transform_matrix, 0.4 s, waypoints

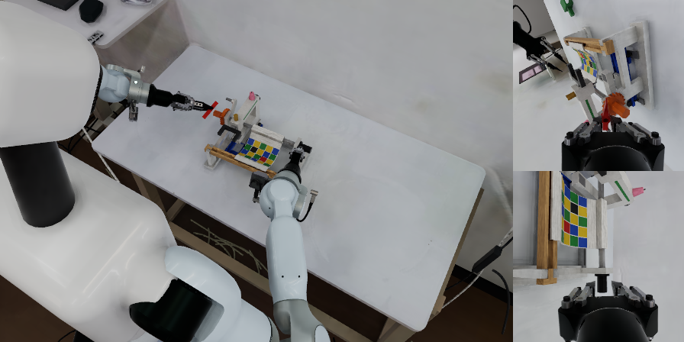R 596 -122 135, 83 23 -50, 50 4 86, 31. L 592 196 153, 50 -80 -34, 24 51 -83, 18. Camera -99 -422 1183, 46 30 -84, 52 -85 -2
right matrix: -0.223 0.503 0.835 0.596 0.971 0.042 0.235 -0.122 0.083 0.863 -0.498 0.135; gripper: 0.031
left matrix: -0.832 0.243 0.499 0.592 -0.330 0.507 -0.796 0.196 -0.447 -0.827 -0.341 0.153; gripper: 0.018

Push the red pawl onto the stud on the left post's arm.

right matrix: -0.222 0.504 0.835 0.596 0.970 0.030 0.240 -0.123 0.096 0.863 -0.496 0.135; gripper: 0.032
left matrix: -0.833 0.141 0.536 0.636 -0.468 0.340 -0.816 0.206 -0.297 -0.930 -0.217 0.149; gripper: 0.000
